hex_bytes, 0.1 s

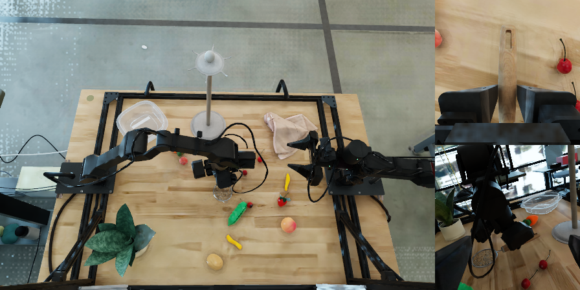R 268 853 342, -99 5 12, 13 24 96, 80. L 28 1007 350, -8 98 17, 97 3 25, 23. Camera 1052, 3 91 40, 100 -3 0

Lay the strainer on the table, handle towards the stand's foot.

8008008008008008000007FF8058137F37FE826FFF
